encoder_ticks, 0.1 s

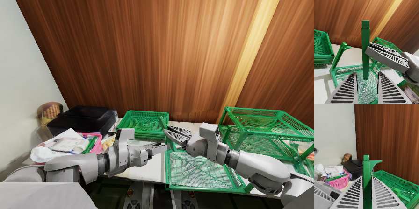R joints -130 -49 8 -144 37 -6 16, 143 -24 305, 64 76 -12, 77 -64 0, 19. L joints 126 37 -15 -155 -72 47 0, 91 1 260, 55 -75 -37, -55 -66 51, 51. Base. Camera -235 24 659, 87 1 -50, 1 -100 0
568,1488,2139,412,2464,1981,2233,19,3480,2464,1882,283,1227,2582,2053,51,0,0,2048

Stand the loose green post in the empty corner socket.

568,1488,2139,412,2464,1981,2233,0,3431,2462,1960,301,1244,2581,2094,47,0,0,2048
